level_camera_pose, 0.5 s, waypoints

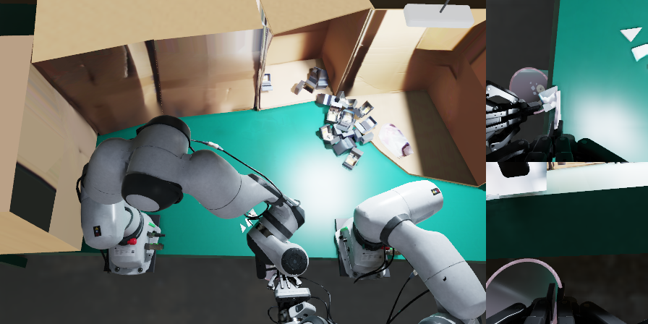R 164 1394 199, -10 37 92, 99 10 7, 7. L 144 1261 225, 0 97 23, -9 -23 97, 3. Camera 1284, 1 91 42, 100 -1 0
R541848300490537592599510507007 L536815306500597523491477597003

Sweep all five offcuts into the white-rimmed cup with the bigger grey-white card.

R541848300490537593599510507000 L533809309497597522486477596000
